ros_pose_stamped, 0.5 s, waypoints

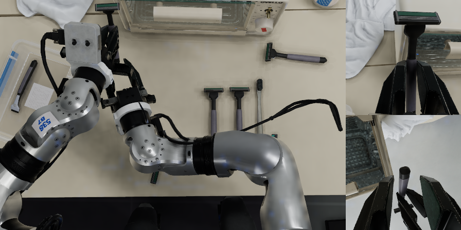R 361 115 128, 92 31 -23, -26 94 21, 28. L 410 120 170, 88 -22 -43, -18 -98 13, 11. Camera 150 -6 842, 17 4 -99, -2 -100 -4
right_pose: {position: {x: 0.3607, y: 0.1152, z: 0.1278}, orientation: {x: -0.043, y: 0.783, z: 0.164, w: 0.599}}
right_gripper: {position: 0.0282}
left_pose: {position: {x: 0.4102, y: 0.1196, z: 0.1702}, orientation: {x: 0.844, y: -0.043, z: 0.525, w: 0.102}}
left_gripper: {position: 0.0108}

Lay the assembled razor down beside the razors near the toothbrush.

right_pose: {position: {x: 0.3717, y: 0.1171, z: 0.1253}, orientation: {x: -0.043, y: 0.783, z: 0.160, w: 0.599}}
right_gripper: {position: 0.0241}
left_pose: {position: {x: 0.4103, y: 0.1197, z: 0.1700}, orientation: {x: 0.844, y: -0.043, z: 0.525, w: 0.102}}
left_gripper: {position: 0.0000}
